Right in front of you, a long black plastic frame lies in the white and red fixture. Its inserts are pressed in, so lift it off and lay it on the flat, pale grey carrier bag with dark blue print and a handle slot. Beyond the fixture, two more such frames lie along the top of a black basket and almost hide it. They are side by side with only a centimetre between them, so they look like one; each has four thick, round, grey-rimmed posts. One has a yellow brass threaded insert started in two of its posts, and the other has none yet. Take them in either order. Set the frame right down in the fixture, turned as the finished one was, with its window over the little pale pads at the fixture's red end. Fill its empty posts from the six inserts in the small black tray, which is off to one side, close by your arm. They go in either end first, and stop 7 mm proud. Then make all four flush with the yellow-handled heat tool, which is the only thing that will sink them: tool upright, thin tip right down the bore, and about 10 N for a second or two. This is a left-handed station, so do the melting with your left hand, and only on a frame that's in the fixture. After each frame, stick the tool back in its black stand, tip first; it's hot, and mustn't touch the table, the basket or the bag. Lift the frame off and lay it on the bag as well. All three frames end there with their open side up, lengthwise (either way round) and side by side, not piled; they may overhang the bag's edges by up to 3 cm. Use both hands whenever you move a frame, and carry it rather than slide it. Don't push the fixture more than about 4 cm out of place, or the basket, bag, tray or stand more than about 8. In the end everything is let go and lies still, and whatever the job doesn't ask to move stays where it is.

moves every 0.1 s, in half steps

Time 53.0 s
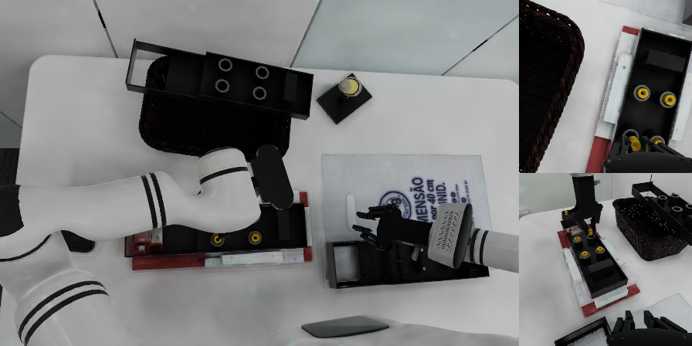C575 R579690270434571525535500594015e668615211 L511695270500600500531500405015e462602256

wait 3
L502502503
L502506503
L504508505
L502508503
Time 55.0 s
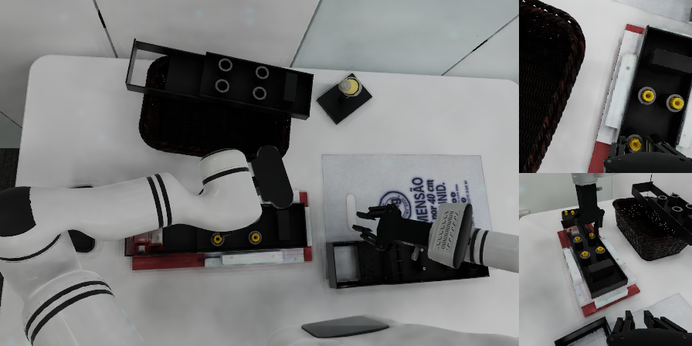C575 R579690270434571525535500594015e668615211 L512699271500600500531500405023e463604256

hold
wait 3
L500476500
L500452500
L515452526507508502504
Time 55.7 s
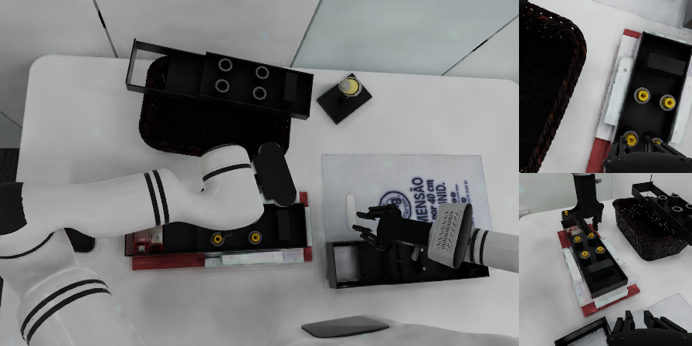C575 R579690270434571525535500594015e668615211 L512693272500600500531500405023e463601257

L526464548513516508500
L540466560515518506500
L528476541509512506500
L527478540509514506506
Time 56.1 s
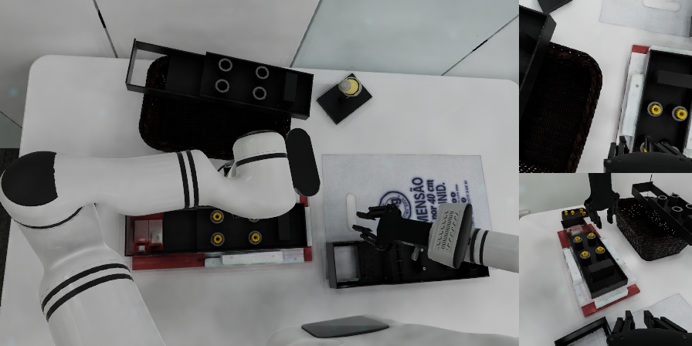C575 R579690270434571525535500594015e668615211 L517688281496600508521509403026e470598264

L533474548512516506506
L541468559515518506500
L527476540511514504500
L527476540511514504506
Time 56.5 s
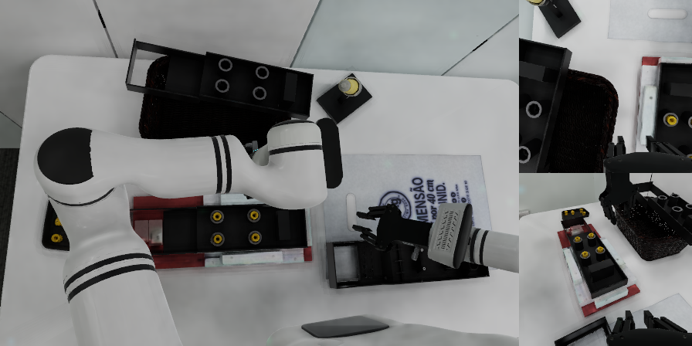C575 R579690270434571525535500594015e668615211 L523683290493598517511518402032e478595269

L531472549513516508506
L541468559516518508500
L529478539509512506500
L526478538509512506505
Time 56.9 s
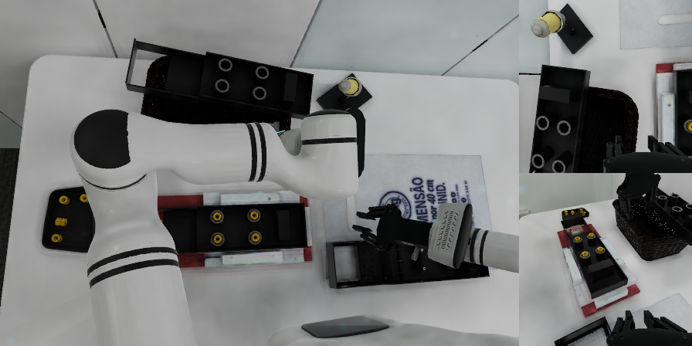C575 R579690270434571525535500594015e668615211 L529678300490596526500526403037e486591272

L531474549513516508505
L542468556516520508500
L543468555517522510506
L546468556519524509506
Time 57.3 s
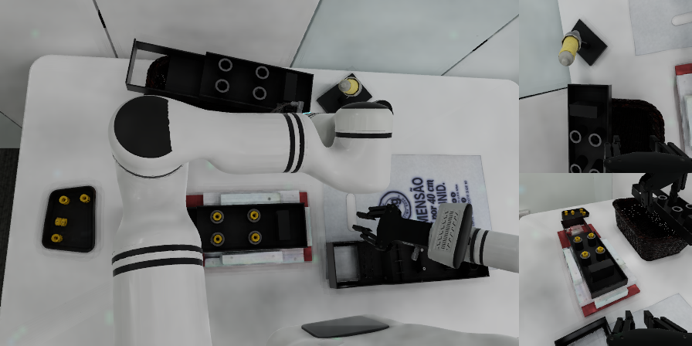C575 R579690270434571525535500594015e668615211 L536672311489592537486536408044e494588274

L538476544515520506500
L539476543516520508505
L544474549521524512500
L537482533515518506500e527502500
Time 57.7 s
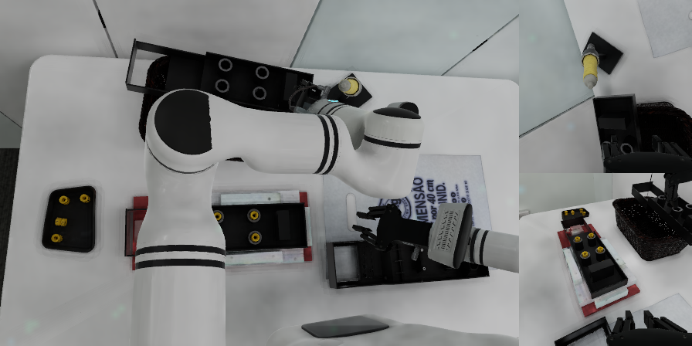C575 R579690270434571525535500594015e668615211 L544667320490586550470545416049e501586275

L533486525515520506500e522506499
L537486533518524511500
L547486530522530513500
L547486527524532512500
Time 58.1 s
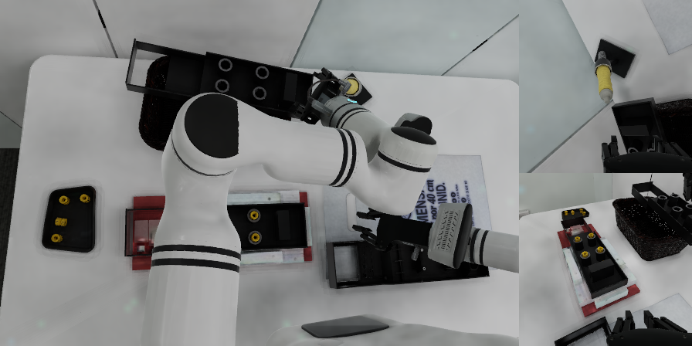C575 R579690270434571525535500594015e668615211 L551664326493578562453552429049e506586275

L545492517525532514500
L543496511525530514500
L531500502513520508500
L527498503512518506500
